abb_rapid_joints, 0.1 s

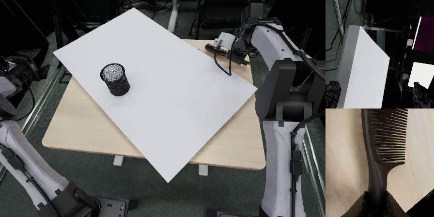R joints 1 156 141 -48 1 -65, 625 -215 17, 46 0 -89, 81 -40 42, 18. L joints 47 150 106 18 53 -70, 523 597 59, 95 -15 -26, 26 -2 97, 74. Camera 57 0 563, 47 10 -88, 11 -99 -5
T_ROB_R: MoveAbsJ [1.2,155.6,141.3,-48.2,0.6,-65.2], vmax, fine, tool0;
T_ROB_R: g_MoveTo 17.8;
T_ROB_L: MoveAbsJ [47.4,149.6,105.9,18.2,53.0,-70.1], vmax, fine, tool0;
T_ROB_L: g_MoveTo 73.8;

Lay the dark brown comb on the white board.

T_ROB_R: MoveAbsJ [1.1,152.4,140.9,-45.5,0.6,-65.3], vmax, fine, tool0;
T_ROB_R: g_MoveTo 13.3;
